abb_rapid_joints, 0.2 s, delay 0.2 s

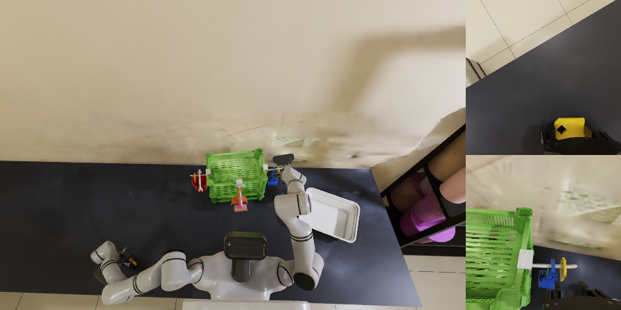R joints 136 70 109 -90 43 -22 136, 494 -211 290, 53 0 -85, 17 -98 11, 39. L joints 17 -77 75 61 115 76 76, 78 579 14, 3 -1 -100, 50 86 0, 52. Camera -126 14 1422, 54 2 -84, 3 -100 -1
T_ROB_R: MoveAbsJ [136.1,69.9,108.9,-89.9,43.5,-22.1,135.8], vmax, fine, tool0;
T_ROB_R: g_MoveTo 38.9;
T_ROB_L: MoveAbsJ [17.2,-77.1,75.2,60.6,115.0,75.9,75.6], vmax, fine, tool0;
T_ROB_L: g_MoveTo 52.2;

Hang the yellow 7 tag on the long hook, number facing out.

T_ROB_R: g_MoveTo 39.8;
T_ROB_L: MoveAbsJ [20.6,-72.8,72.4,68.2,112.1,81.9,71.8], vmax, fine, tool0;
T_ROB_L: g_MoveTo 11.2;
